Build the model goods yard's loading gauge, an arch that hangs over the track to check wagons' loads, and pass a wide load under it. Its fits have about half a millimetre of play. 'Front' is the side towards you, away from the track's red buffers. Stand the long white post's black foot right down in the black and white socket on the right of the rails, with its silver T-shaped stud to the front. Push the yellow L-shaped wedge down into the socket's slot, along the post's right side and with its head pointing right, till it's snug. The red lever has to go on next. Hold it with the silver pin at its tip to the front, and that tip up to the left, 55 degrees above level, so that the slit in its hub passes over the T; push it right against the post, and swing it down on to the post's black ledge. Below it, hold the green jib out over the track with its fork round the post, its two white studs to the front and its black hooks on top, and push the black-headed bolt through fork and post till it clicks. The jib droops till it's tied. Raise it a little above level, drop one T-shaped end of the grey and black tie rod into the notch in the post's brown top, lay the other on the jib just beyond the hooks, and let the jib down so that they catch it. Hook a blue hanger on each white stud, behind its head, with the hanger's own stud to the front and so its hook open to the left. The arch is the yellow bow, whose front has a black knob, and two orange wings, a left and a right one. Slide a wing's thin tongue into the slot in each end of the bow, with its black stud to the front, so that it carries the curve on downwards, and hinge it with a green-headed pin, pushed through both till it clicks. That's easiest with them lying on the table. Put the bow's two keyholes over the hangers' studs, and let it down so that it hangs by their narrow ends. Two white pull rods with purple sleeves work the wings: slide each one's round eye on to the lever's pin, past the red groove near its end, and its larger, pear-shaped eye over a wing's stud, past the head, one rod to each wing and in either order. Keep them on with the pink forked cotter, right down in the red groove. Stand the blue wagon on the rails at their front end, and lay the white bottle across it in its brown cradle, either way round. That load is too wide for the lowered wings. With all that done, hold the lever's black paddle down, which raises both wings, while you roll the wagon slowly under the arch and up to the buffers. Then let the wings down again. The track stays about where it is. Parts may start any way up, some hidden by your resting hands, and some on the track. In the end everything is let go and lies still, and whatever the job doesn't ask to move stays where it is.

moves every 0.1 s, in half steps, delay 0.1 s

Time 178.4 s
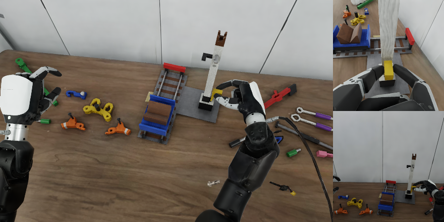C562 R540668352422552536538494592012e526658256 L426647352555558560516422561030e399670241

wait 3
R498502502
R496504503500498500493
R496506503
R498506502498498502493
R500508502
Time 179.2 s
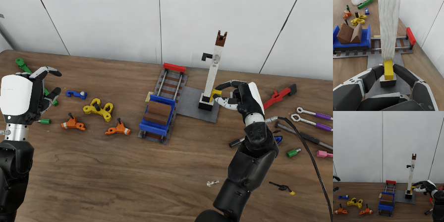C562 R540669353422552535538495592012e526658256 L426647352555558560516422561030e399670241

R500510502e491492507
R502510502498500502493e489490508
R498508502
R498510502
